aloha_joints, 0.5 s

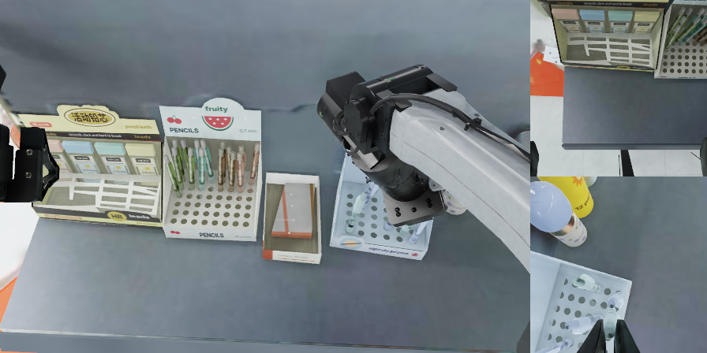R joints 25 105 91 -82 34 114, 329 -203 172, 15 -54 -83, -99 -8 -12, 9. L joints 12 76 98 -83 7 11, 276 287 324, 49 -2 -87, -1 -100 1, 98. Camera 10 16 706, 56 0 -83, 0 -100 0
[0.213, 1.333, 1.713, -1.455, 0.120, 0.185, 1.00, 0.432, 1.835, 1.585, -1.427, 0.591, 1.984, 0.09]

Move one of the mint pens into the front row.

[0.213, 1.333, 1.713, -1.455, 0.120, 0.185, 1.00, 0.431, 1.862, 1.577, -1.422, 0.592, 1.986, 0.00]
